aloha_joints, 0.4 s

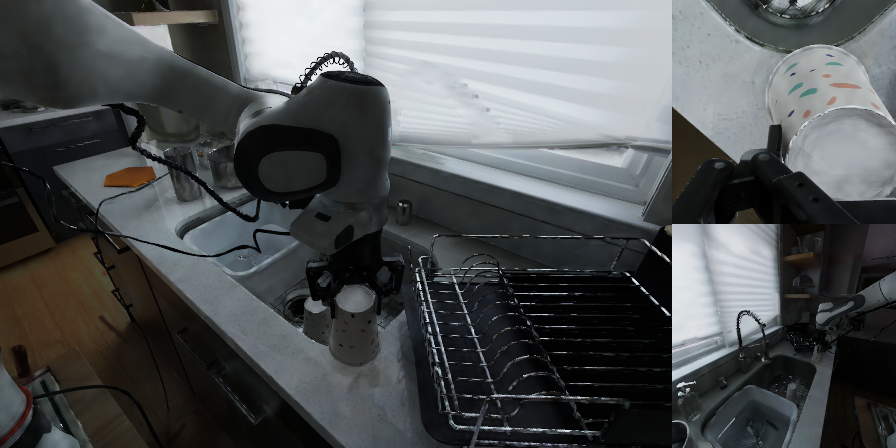R joints 17 2 -54 -120 2 123 97, 440 -334 128, 1 0 -100, 69 -73 1, 67. Camera 126 -572 537, 64 55 -53, 64 -77 -3
[0.293, 0.027, -0.951, -2.101, 0.038, 2.143, 1.696, 0.76]

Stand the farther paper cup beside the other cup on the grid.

[0.343, 0.133, -0.885, -1.997, 0.119, 2.096, 1.792, 0.76]
